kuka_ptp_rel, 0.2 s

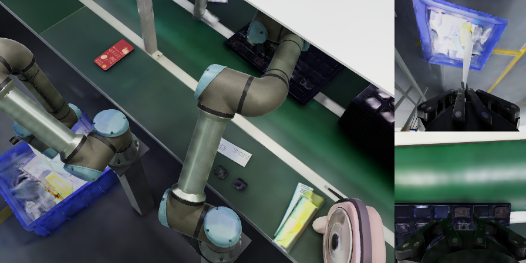R joints 110 -42 59 -107 -91 24, 698 133 72, 0 0 -100, 6 100 0, 62. L joints 194 -37 140 -226 -96 8, -220 691 -121, -4 53 -84, -100 -8 0, 2. Camera -274 -411 1418, 34 32 -89, 69 -73 0

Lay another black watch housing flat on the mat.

R: GRIP(61.1)
L: PTP_REL {A1 0.45, A2 1.30, A3 -0.70, A4 -0.55, A5 -0.20, A6 0.34}
L: GRIP(0.4)
